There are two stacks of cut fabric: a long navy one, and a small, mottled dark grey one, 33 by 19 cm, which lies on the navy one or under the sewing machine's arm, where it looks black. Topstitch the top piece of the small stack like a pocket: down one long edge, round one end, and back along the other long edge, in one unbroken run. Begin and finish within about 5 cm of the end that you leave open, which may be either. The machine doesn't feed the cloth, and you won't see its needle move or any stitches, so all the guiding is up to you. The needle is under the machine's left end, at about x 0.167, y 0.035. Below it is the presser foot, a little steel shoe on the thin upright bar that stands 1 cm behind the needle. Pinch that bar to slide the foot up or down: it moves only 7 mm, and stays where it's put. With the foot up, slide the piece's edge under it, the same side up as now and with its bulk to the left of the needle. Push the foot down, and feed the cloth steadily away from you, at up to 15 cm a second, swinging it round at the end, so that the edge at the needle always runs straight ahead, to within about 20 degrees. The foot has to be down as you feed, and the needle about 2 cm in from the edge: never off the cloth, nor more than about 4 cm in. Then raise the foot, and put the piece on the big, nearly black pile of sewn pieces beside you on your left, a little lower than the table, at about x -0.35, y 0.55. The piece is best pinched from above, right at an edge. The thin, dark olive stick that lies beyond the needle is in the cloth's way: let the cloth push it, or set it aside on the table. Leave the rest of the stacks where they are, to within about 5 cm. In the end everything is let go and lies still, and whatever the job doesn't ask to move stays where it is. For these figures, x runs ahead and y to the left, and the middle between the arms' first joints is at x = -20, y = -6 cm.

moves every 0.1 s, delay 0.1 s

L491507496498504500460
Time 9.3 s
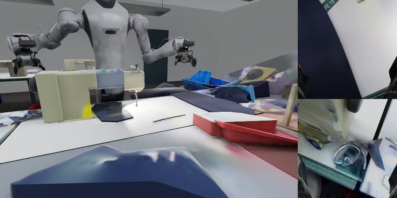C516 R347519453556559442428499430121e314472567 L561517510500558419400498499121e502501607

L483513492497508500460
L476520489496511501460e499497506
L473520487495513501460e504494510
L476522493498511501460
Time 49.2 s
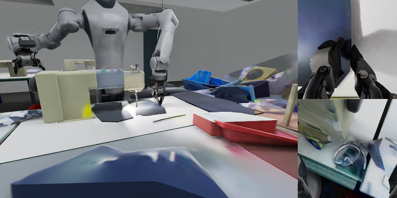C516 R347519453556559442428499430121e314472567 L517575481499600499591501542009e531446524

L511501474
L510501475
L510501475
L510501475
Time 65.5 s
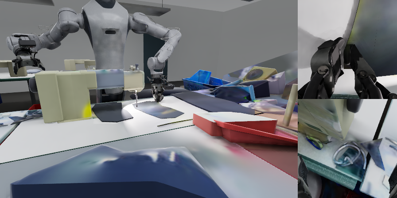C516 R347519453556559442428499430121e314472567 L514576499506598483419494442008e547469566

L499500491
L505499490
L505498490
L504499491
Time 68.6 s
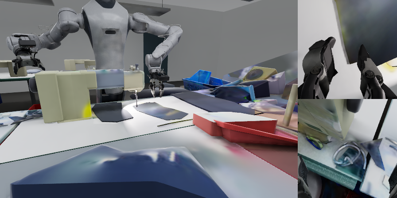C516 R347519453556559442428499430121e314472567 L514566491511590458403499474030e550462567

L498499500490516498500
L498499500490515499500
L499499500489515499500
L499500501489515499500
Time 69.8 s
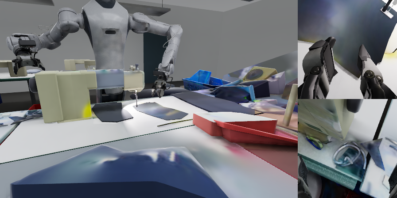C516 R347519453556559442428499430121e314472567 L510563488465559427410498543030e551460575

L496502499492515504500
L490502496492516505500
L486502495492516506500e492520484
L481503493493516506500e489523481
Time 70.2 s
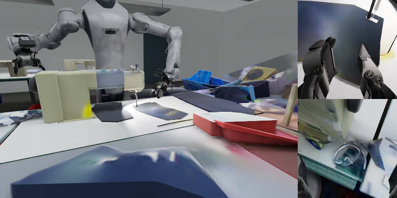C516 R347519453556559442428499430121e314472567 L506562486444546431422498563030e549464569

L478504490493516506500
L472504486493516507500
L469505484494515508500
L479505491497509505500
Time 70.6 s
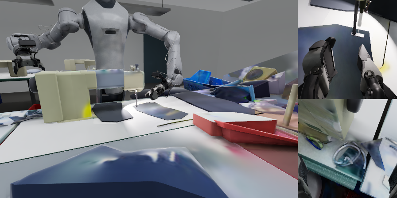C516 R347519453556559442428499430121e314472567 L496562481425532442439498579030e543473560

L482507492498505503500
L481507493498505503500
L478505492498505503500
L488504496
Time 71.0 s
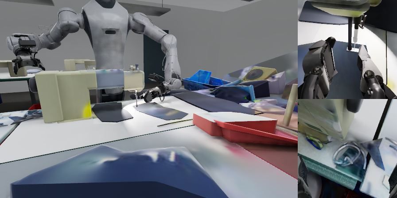C516 R347519453556559442428499430121e314472567 L488564477418525448446499584030e537480552

L491504497500501501500
L490504497500501501500
L489504496500502502500
L492503497
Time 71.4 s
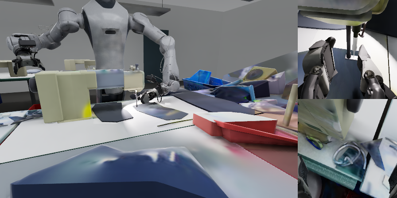C516 R347519453556559442428499430121e314472567 L484565475417523450448499585030e533482549

L493503498e494507501
L494503499
L494501498499500501500
L494502498
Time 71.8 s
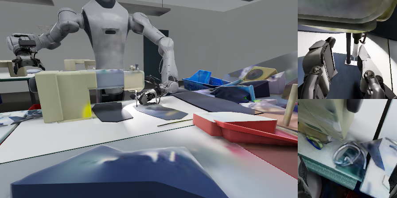C516 R347519453556559442428499430121e314472567 L481565473416522450449499586030e531484548

L494502498500501501500
L497502500
L498502501
L499502502
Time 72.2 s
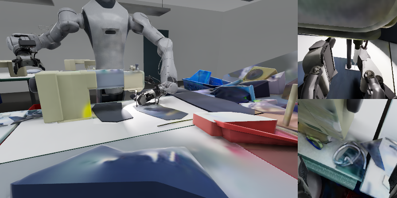C516 R347519453556559442428499430121e314472567 L480566472416521451449499586030e529485547

L499501502
L499501502
L499501502
L499501502
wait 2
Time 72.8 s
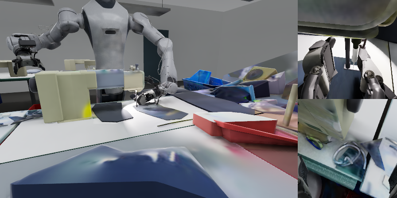C516 R347519453556559442428499430121e314472567 L479566473415521451450498586030e529485547

hold
hold
L500500500500500500470
L500500500500500500470
L500500500500500500482
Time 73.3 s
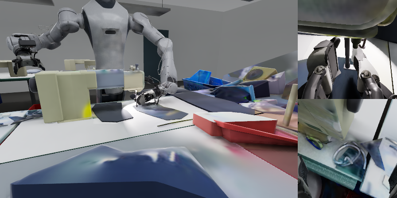C516 R347519453556559442428499430121e314472567 L479566473415521451450498586013e529485547

L501500499500500500493
L501500499500500500493
L501500500500500500493
L501497500
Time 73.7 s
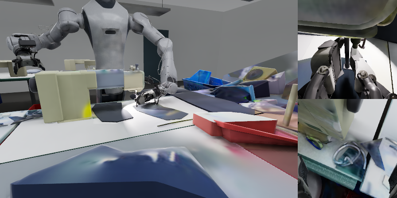C516 R347519453556559442428499430121e314472567 L479566473415521451450498586008e529485547

L500495500
L500493500
L501493500
L501495499
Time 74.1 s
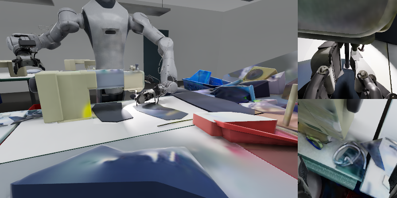C516 R347519453556559442428499430121e314472567 L479565473416522451449498586008e531484548

L500497499
L500497500499500501523
L501497500499500501523
L501498500500500500518
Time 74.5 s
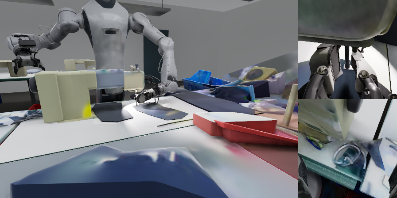C516 R347519453556559442428499430121e314472567 L479564473416521451449498586019e531484548

hold
hold
hold
hold
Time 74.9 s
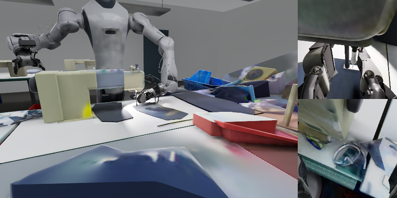C516 R347519453556559442428499430121e314472567 L479564473416521451449498586029e533483549

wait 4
L511498506501499498500
L522496513503498496500
L532495516504494493500
L533495517505492491500
L525495514504493493500
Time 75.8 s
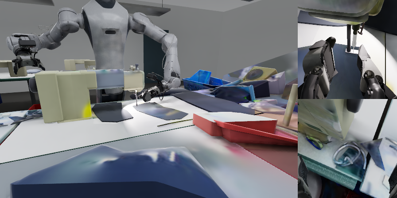C516 R347519453556559442428499430121e314472567 L489563478420530448445498583029e539477555

L519496510504490494500
L517499509506487493500
L517500510507485493500
L514500508507485494500e508488529
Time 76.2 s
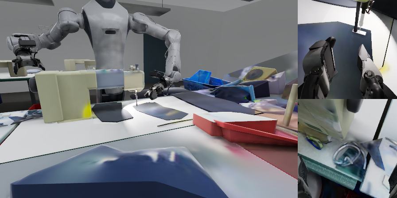C516 R347519453556559442428499430121e314472567 L498562482434543438431499573029e546469565

L512500509507485495500e506491527
L513501509507484495500
L511502508508485495500
L509501508508485496500
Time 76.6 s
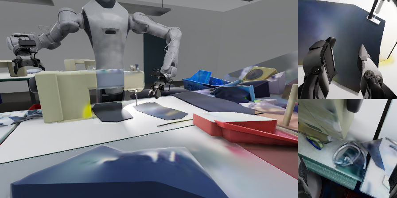C516 R347519453556559442428499430121e314472567 L505563485454555430417499555029e549465575

L507501506508485497500
L505502507509485497500
L504502505509485498500
L502501504509485499500
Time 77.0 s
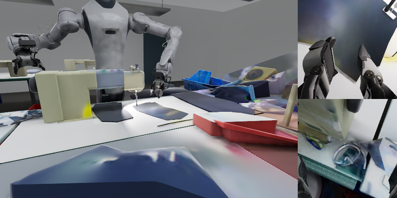C516 R347519453556559442428499430121e314472567 L509564487473566430406499535029e550462578

L502502504509484499500
L501502504509485499500
L500502504509485500500
L500501502509485501500
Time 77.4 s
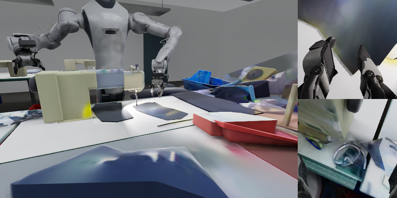C516 R347519453556559442428499430121e314472567 L511565489491575435401498511029e550463578

L499502502509485502500
L500502502509485502500e496511497
L500501502509485502500e496512497
L501502503509485503500
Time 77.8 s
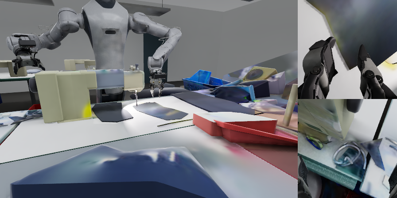C516 R347519453556559442428499430121e314472567 L512565490504584445401497488029e549465576

L500502502508485503500
L502502502508484503500
L501504502509485504500
L503504502509485505500
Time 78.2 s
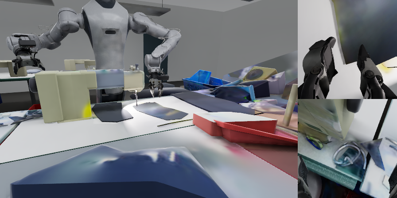C516 R347519453556559442428499430121e314472567 L513566492511590459406496466029e547469573

L503506502508485505500
L504508501507486505500
L501507502505491504500
L502505501503494503500
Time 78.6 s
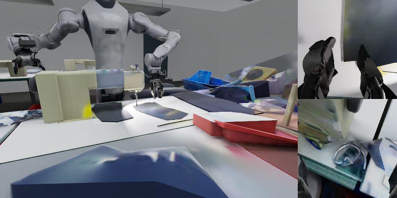C516 R347519453556559442428499430121e314472567 L513568492512595471415494448029e546472570

L501506502503494503500
L502508502504493503500
L501508502504494503500
L501507502503494503500
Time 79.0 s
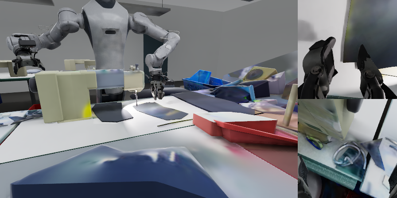C516 R347519453556559442428499430121e314472567 L514570493510597476420493440029e545474569

L501505502502496501500
L501503501
hold
hold
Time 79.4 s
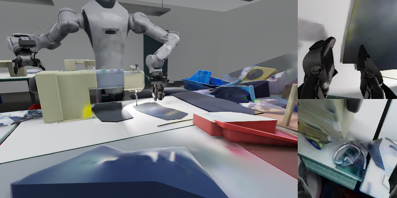C516 R347519453556559442428499430121e314472567 L514571493509597479423493437029e544475569

hold
L501504501
L501506501
L501507501
L500508501
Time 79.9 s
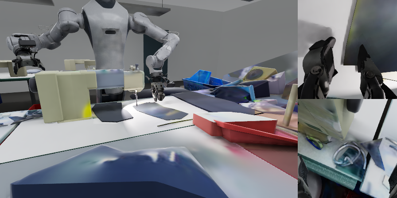C516 R347519453556559442428499430121e314472567 L514573493509597479423494436029e544476569

L500506501
L500505501
L500506501
L499505501
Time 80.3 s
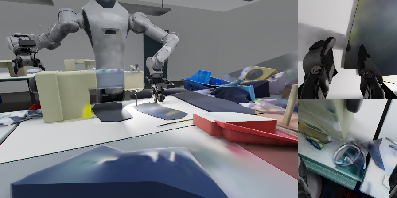C516 R347519453556559442428499430121e314472567 L515574493509597479423494436029e543476568

L499503501
L500501501500501500470
L500501501500501500470
L500501501500500500482
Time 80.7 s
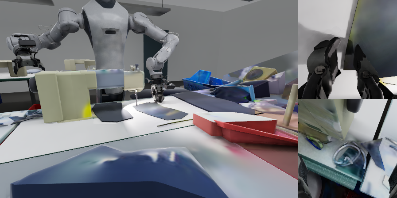C516 R347519453556559442428499430121e314472567 L514575493509597479423493437013e543477568

L500500500500500500493
L500500500500500500493
L500500501500500500493
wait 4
L508499505
L516498510
L524497519501501500493
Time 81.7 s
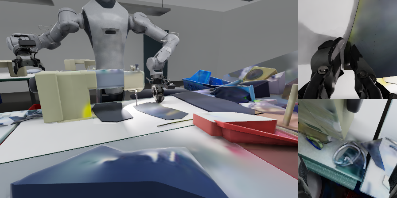C516 R347519453556559442428499430121e314472567 L516575494509597478423493437008e544476570

L525497525501502500493
L518498518
L511498522501502498493
L508496529500505498493
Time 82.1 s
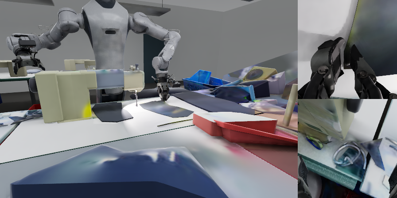C516 R347519453556559442428499430121e314472567 L525574501509597479421494438008e547469577

L512496537501505498493
L509496537501505499493
L506495537500506498493
L504496539501506498493
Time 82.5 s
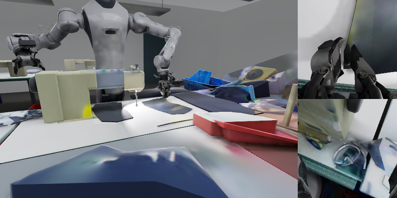C516 R347519453556559442428499430121e314472567 L529572514510597478417496445008e550462585

L502498527501504499493
L502497526501504499493
L502495531500505499493
L503496539501506498493
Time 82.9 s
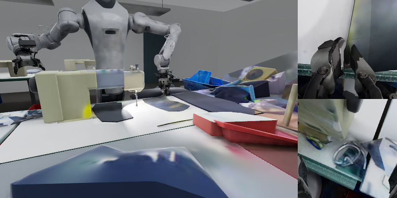C516 R347519453556559442428499430121e314472567 L530570526511597477413498451008e550455592

L502498527501504499493
L500497526501503500493
L501495531500504499493
L501496540501504499493
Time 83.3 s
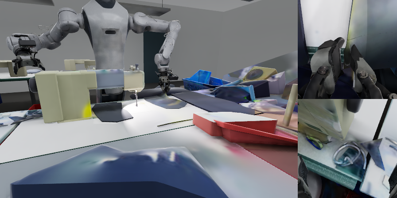C516 R347519453556559442428499430121e314472567 L531568537511596476410499456008e550447597

L500498527
L500497527501503500493
L500495531499504499493
L501496541501504499493
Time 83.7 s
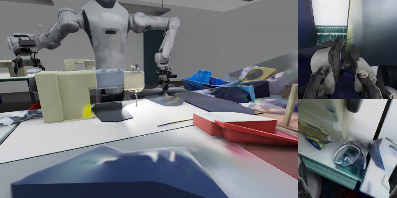C516 R347519453556559442428499430121e314472567 L532567548511596475408500461008e549439601

L499498528
L501497527501502500493
L500496531500503500493
L502496541501503500493
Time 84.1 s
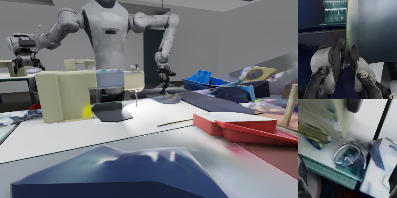C516 R347519453556559442428499430121e314472567 L532565560510596474406500465008e548432604

L500498527e500487496
L502498527e500489495
L503497532501502500493
L505497542
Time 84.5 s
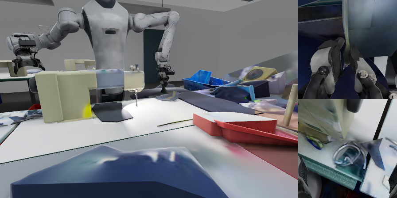C516 R347519453556559442428499430121e314472567 L533564571509596473405500467008e547427603

L503498528
L504498528
L505498531
L507498542502501500493
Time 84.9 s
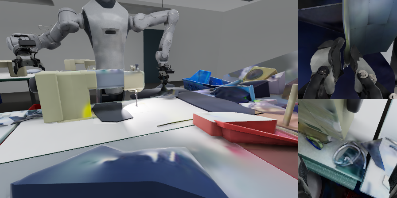C516 R347519453556559442428499430121e314472567 L534562583509596474405500468008e546423603

L504499528
L506500527
L506500531501500500493
L507500541503499500493
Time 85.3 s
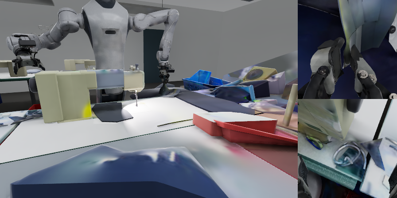C516 R347519453556559442428499430121e314472567 L537562594508596474405500469008e546422603

L504500527
L505502526502500499493
L506503531502500499493
L506504540504499500493
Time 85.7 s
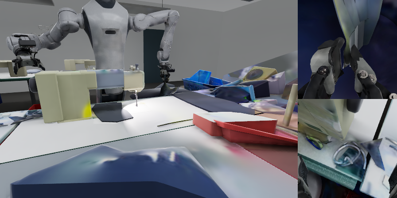C516 R347519453556559442428499430121e314472567 L539562606509597476405501468008e547423603

L504503526
L504504526502499500493
L506505531502499500493
L507506540504498499493
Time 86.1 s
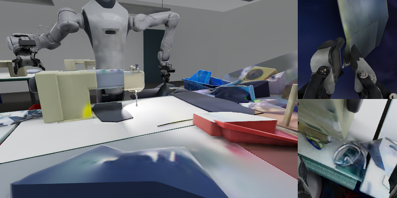C516 R347519453556559442428499430121e314472567 L541563617510597479406502467008e547427603

L505504526503499499493
L504506525503499500493
L507508530503498500493
L508509538504498500493
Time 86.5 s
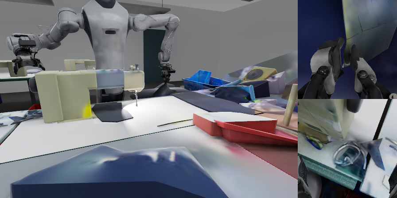C516 R347519453556559442428499430121e314472567 L544565628511598483406505465008e548432603

L504505525
L505507524503500499493
L507511529503499499493
L506512531503498500493
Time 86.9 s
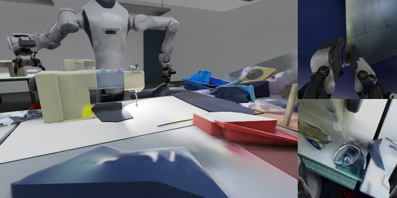C516 R347519453556559442428499430121e314472567 L547569639512598487407507464008e548439604

L507513531504498499493
L509515533504499499493
L507513530503499500493
L507513530504499499493
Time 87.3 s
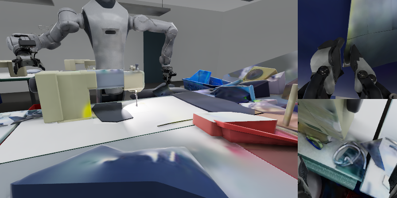C516 R347519453556559442428499430121e314472567 L550574651514599491408509461008e546449606

L508514530504499499493
L506514527503499500493e488521512
L504508518e492511510
L504506515502499499493
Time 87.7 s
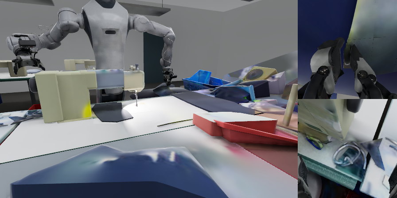C516 R347519453556559442428499430121e314472567 L553579661515599496409512460008e543458609

L504506514
L503507513502499500493
L503506512
L503505509
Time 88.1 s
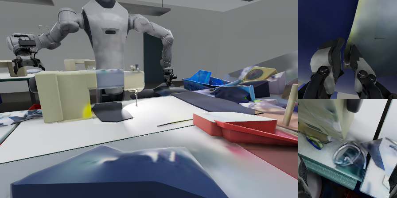C516 R347519453556559442428499430121e314472567 L555581667515599498410513459008e540462611

L502503508
L502503506501500499493
L501503506
L501503506
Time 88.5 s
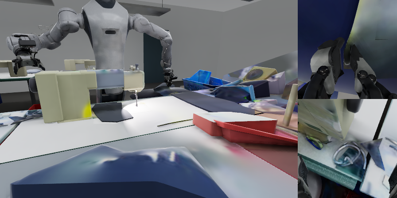C516 R347519453556559442428499430121e314472567 L556583669516599499410514459008e538465613

L501503507501499500493
L501502504
hold
hold
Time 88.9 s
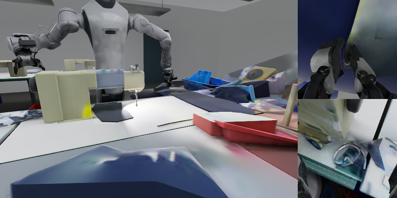C516 R347519453556559442428499430121e314472567 L556583671516599500410515459008e537466613

hold
hold
L500500500500500500523
L500499500500500500523
L500496500500500500518
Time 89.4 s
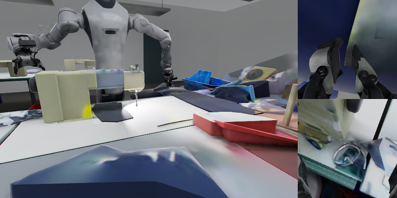C516 R347519453556559442428499430121e314472567 L556583671516599500410515459019e537466613

L500493500
L501475498498500500500
L501459495497501500500
L502451496496501501540
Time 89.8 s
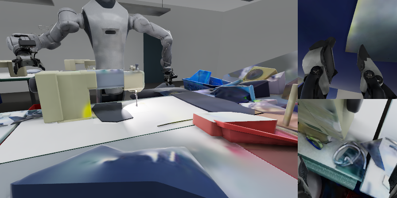C516 R347519453556559442428499430121e314472567 L556577670516599498410514458030e540461612

L499451496493500501540
L498452496491501501530
L497452496490501502511
L498452496488501502500
